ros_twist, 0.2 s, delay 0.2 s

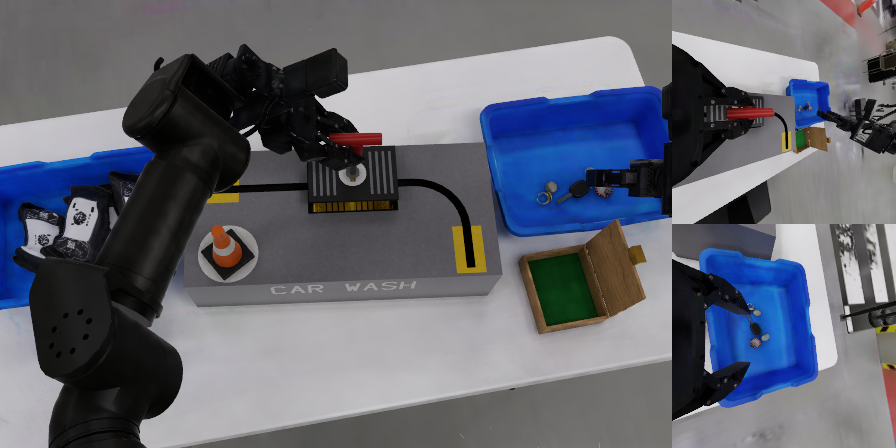R 535 -447 97, 42 -2 -91, -16 -99 -5, 87. L 588 -28 224, -7 -64 -76, -99 15 -3, 21. Camera 139 71 1118, 36 -6 -93, -16 -99 0

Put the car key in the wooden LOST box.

right_twist: {linear: {x: 0.007, y: 0.003, z: -0.001}, angular: {x: -0.02, y: 0.01, z: -0.02}}
right_gripper: {position: 0.087}
left_twist: {linear: {x: 0.000, y: 0.000, z: 0.000}, angular: {x: 0.00, y: 0.00, z: 0.00}}
left_gripper: {position: 0.000}
